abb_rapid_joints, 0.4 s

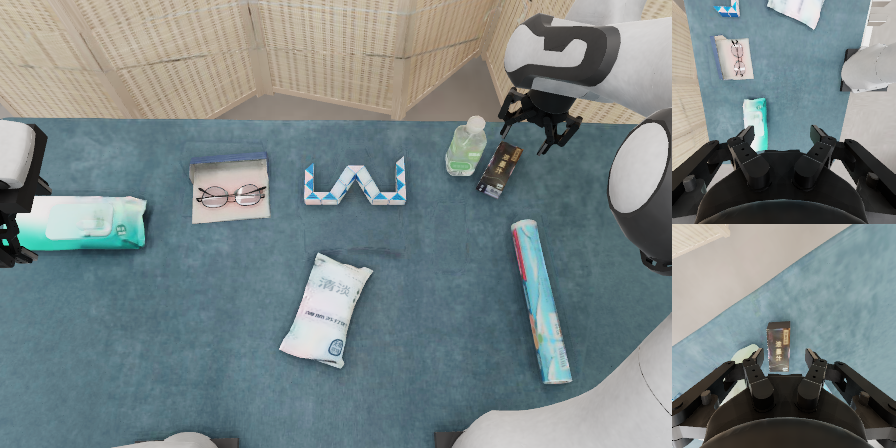R joints -22 29 9 -109 -1 128 -25, 576 -377 97, -15 9 -99, -53 -85 0, 65. L joints 7 -38 13 -149 9 112 59, 325 382 323, 1 0 -100, -100 0 -1, 85. Camera 67 0 903, 39 -1 -92, -3 -100 0
T_ROB_R: MoveAbsJ [-21.8,28.9,8.9,-108.7,-1.4,127.8,-25.5], vmax, fine, tool0;
T_ROB_R: g_MoveTo 65.1;
T_ROB_L: MoveAbsJ [7.4,-38.4,12.9,-149.5,8.7,112.1,59.3], vmax, fine, tool0;
T_ROB_L: g_MoveTo 84.9;

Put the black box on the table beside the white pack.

T_ROB_R: MoveAbsJ [-21.1,34.7,8.7,-106.9,-2.2,131.8,-24.2], vmax, fine, tool0;
T_ROB_R: g_MoveTo 64.9;
